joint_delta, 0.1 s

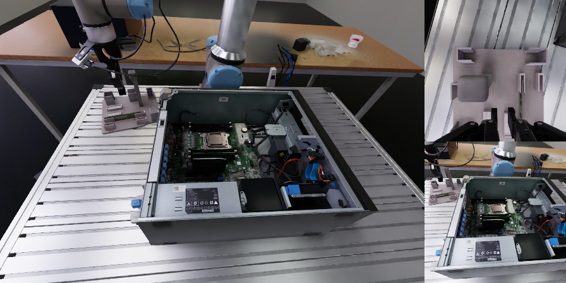R joints -1 -96 132 -126 -90 -17, 128 -374 108, 0 0 -100, 96 27 0, 19. Camera 732 -108 506, -65 10 -75, 7 100 7

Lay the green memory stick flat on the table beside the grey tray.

R527526504471500528501
